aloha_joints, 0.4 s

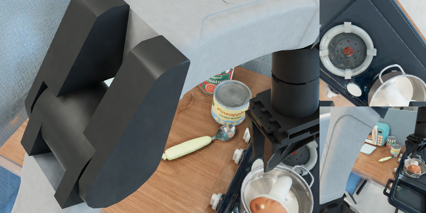R joints -24 124 111 -74 14 18, 345 -183 113, -5 -25 -97, -66 -72 22, 25. Camera 44 -185 588, 52 29 -80, 49 -87 0
[-0.413, 2.157, 1.937, -1.295, 0.249, 0.309, 0.33]

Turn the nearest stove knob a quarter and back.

[-0.339, 2.001, 1.761, -1.233, 0.372, 0.661, 0.33]
